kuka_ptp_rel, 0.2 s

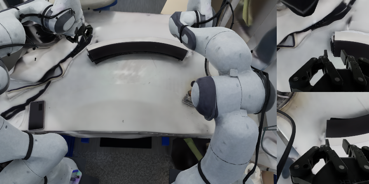R joints 5 30 2 -90 -6 126 29, 711 -237 189, 9 -6 -99, 34 94 -3, 37. L joints -128 -32 121 -107 37 124 121, 641 315 188, 7 6 -100, 58 -82 0, 37. Camera -36 -42 1112, 41 3 -91, 11 -99 2

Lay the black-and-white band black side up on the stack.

R: PTP_REL {A1 0.01, A2 0.05, A3 0.00, A4 0.10, A5 0.00, A6 -0.06, A7 0.00}
R: GRIP(38.0)
L: PTP_REL {A1 0.10, A2 0.02, A3 -0.05, A4 -0.07, A5 -0.06, A6 0.02, A7 0.07}
L: GRIP(38.0)
